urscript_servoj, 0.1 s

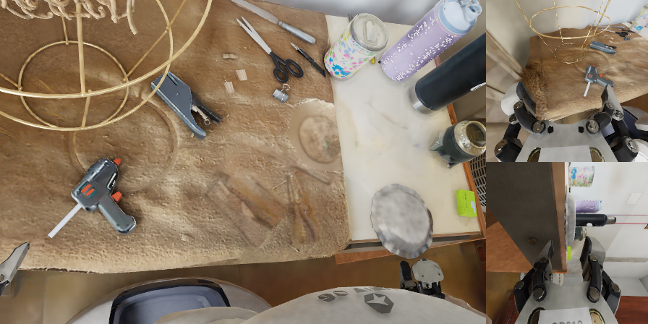R joints 25 70 -75 -92 -144 54 -19, 166 -403 5, 100 0 -1, 1 0 100, 52. L joints 155 -83 -120 -130 68 -36 4, 251 339 154, 92 -28 -27, -29 -96 1, 126. Camera 148 188 719, 30 -32 -90, -10 -95 30
servoj([0.4446, 1.2191, -1.3014, -1.5988, -2.5047, 0.9488, -0.3299]) # right
rq_move(150) # right
servoj([2.6983, -1.4494, -2.1024, -2.2655, 1.1891, -0.6202, 0.0763]) # left
rq_move(0) # left

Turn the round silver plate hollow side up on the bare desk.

servoj([0.4991, 1.2522, -1.2634, -1.6211, -2.5368, 0.8694, -0.3535]) # right
rq_move(152) # right
